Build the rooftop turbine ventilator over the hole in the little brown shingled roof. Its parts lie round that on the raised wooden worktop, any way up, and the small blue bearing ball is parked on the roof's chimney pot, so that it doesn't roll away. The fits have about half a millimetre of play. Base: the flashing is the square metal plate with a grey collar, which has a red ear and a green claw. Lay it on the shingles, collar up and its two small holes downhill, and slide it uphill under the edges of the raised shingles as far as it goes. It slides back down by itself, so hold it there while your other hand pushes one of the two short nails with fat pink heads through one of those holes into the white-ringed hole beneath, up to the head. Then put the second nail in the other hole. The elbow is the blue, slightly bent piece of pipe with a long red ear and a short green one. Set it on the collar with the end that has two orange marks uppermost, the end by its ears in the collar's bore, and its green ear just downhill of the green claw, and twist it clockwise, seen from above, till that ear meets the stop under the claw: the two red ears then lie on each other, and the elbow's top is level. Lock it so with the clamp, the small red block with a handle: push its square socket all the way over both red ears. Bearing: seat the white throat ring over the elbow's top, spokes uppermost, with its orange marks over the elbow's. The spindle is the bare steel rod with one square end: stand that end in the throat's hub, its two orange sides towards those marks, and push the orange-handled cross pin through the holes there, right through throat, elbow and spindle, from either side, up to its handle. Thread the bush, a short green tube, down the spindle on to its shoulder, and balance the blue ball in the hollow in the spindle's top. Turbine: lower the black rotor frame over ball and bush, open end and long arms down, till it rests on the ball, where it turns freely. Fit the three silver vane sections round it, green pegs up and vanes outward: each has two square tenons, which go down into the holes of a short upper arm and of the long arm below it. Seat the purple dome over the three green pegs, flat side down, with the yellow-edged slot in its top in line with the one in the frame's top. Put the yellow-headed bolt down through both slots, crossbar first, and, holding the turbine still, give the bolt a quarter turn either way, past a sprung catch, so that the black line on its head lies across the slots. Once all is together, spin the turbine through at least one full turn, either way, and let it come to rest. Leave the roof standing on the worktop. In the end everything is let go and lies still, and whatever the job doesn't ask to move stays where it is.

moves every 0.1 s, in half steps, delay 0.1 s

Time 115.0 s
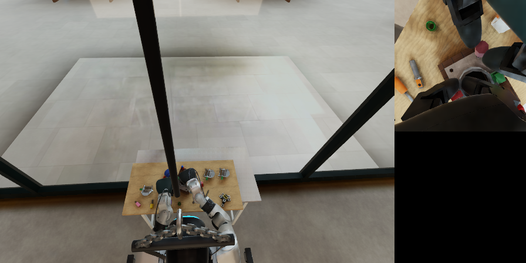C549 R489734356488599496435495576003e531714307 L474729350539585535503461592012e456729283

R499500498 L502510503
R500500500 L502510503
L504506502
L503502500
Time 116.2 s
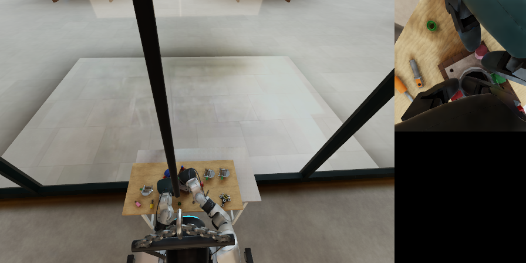C549 R489734356489599495435496575003e531714307 L474732351538585536503460592012e457730283

R502496503 L502510503
R502498503 L501514504
R502498503 L502514506
L502514506
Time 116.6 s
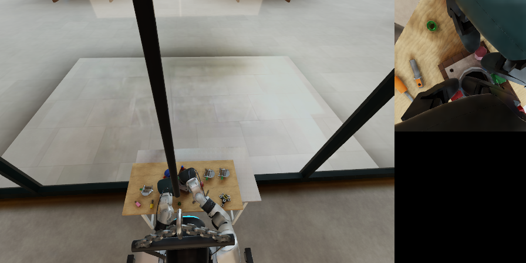C549 R489734356489599495434496575003e531714307 L474733352538585535503460592012e457730283

R501498502 L500510503
L501506502
L500500500500500500491
hold
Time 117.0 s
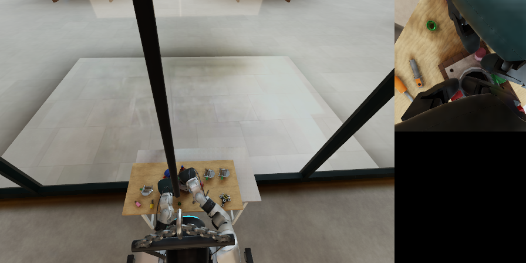C549 R489734356488599495435496576003e531714307 L475734353539585536503460591012e457730283

L499500498
L500500497
R500498500502500499519 L502500499500500500521
R501500502502498499519 L500500500500500500521
R500500500502498499514 L500500500500500500515
R500504497497498500510 L502500499500502500511
R500504497496498498508 L502500499500502500508
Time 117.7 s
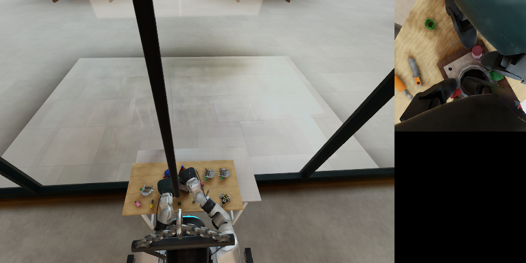C549 R489733357488599497435494576010e531714307 L474734352538585536502460592021e457730283

R499504496496498498507 L502500499500502500506
R499504496497498500506 L503498500500500500506
R498504497497500500506 L503498500500500500505
R498504497497500500505 L500498500500500500505
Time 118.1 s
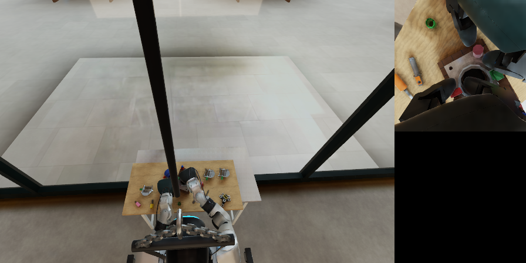C549 R489733357489599497435495576012e531714307 L474734352538585536503460592023e457730283

R498504497497500500505 L500498500500500500505
R496502498498498501505 L500498500500500500505
R497500500500498500505
R497500500500500500505
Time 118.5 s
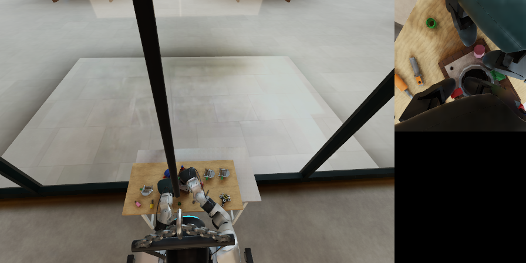C549 R489733356489599496435496576012e531714308 L474734352538585536503460592024e457730283

R501488502500500500505 L495488497
R504476502500500500505 L489478493
R507462502500500500505 L483466488
R510452503501500502505 L479460486
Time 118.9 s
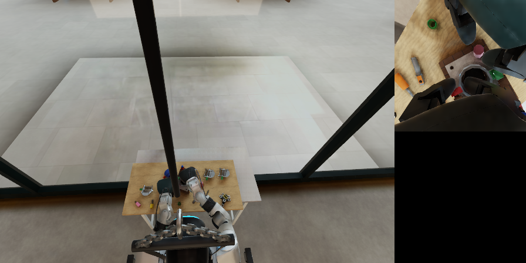C549 R489731356490599495435497576013e531713308 L474732351539585535504461592024e456729283

R536452510496502508505 L452464484502502512500
R562456517491502515505 L429472482501506520500
R597454523490502526505 L399482473499514537500
R614452522492502535505 L386490463494520548500
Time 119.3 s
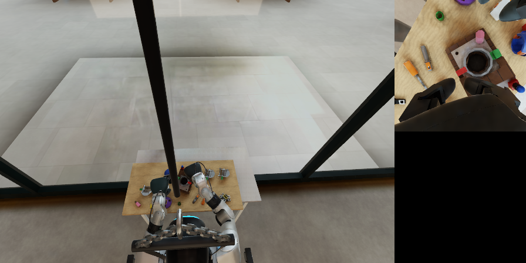C549 R500723359484598492437496577013e538710309 L462726348528590534512461591024e446727281

R612448516500500536505 L381496459492522555500
R593446508507496535500 L395502458491526556500
R571456503511496530500 L402512457490528551500
R560468501511498524500 L402520457487530551500
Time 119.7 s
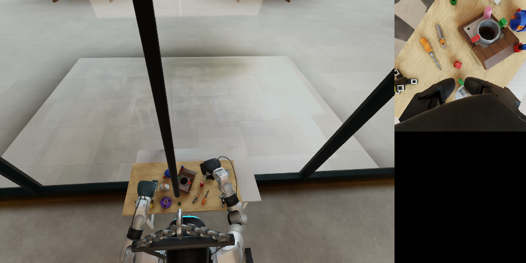C549 R518716362466594493439483578013e549708306 L442727340498597526538477589024e430720273

R534482501507500515500 L411530458484530538500
R518490501505502506500 L415532460484528531500
R508496501 L435534467485522517500
R506498501 L447530475489514509500
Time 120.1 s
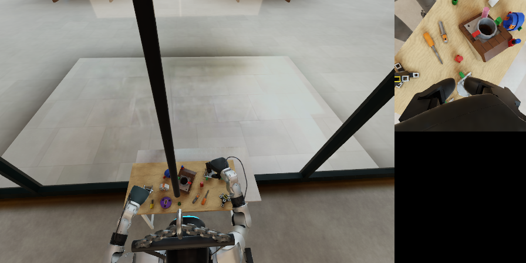C549 R521714362460592496440478577013e552708305 L428734332480596517558498582024e421711266

R506496501 L467516488496506501500
R506498501 L478502495
R506498501 L484492500
R503498500 L484492500
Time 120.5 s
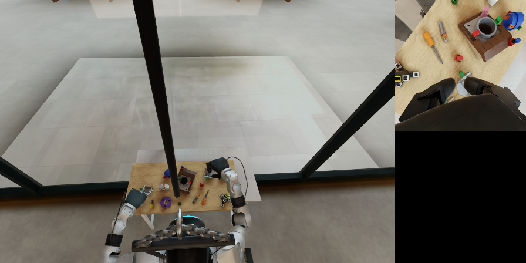C549 R522714362460592496440477577013e553708304 L426737331480597515562500579024e420709264

L486492501503494500500
L486492501503494500500
L488492502
L493496501
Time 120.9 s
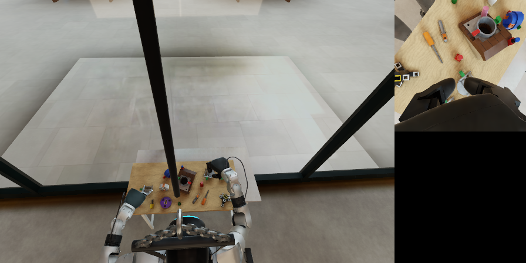C549 R522714362460592497441477577013e553708304 L425736331479597516560500580024e420709264

L496498501
hold
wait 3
L497510502
L495518504
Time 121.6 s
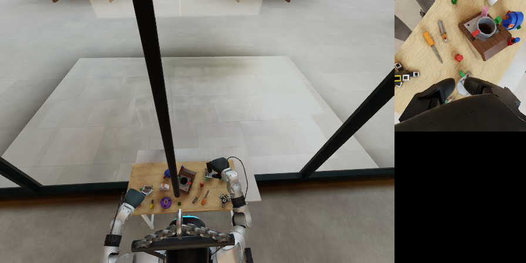C549 R522714362460592497441477577013e553708304 L424736331480597516560499580024e420709264

L494524505498498501500
L495524504
L498520504
L498520504
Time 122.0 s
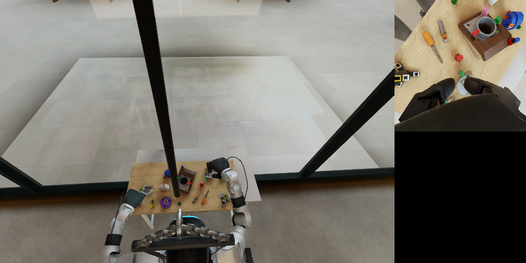C549 R522714362460592497441477577013e553708304 L423740332480597515558499581024e420710265

L500520503
L498520501
L501512502
L501506502
